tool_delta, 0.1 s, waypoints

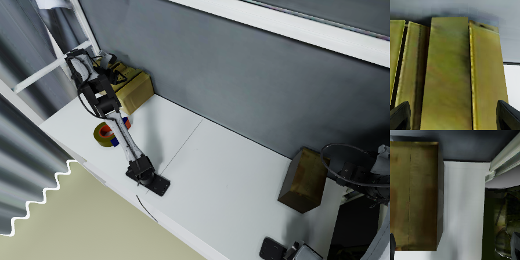R 483 583 204, 22 89 40, 87 0 -49, 98. L -374 682 779, 56 65 51, 80 -25 -55, 73. Camera 851, 0 83 56, 100 0 0

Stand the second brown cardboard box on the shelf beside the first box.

R500500500501500501501 L483500513498498501501
